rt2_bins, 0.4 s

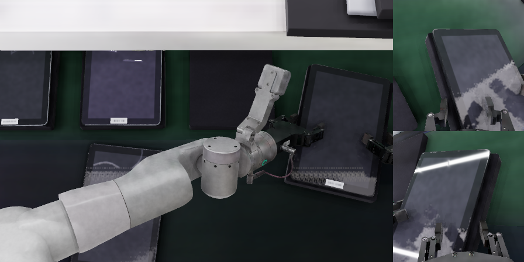R 438 -301 74, 69 43 -58, 15 -87 -47, 52. L 472 -160 73, 47 -67 -57, -49 -74 46, 52. Camera 132 53 1098, 31 -1 -95, -2 -100 0

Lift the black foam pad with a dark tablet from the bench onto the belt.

0 170 122 126 128 127 143 75 162 123 126 129 128 144 74
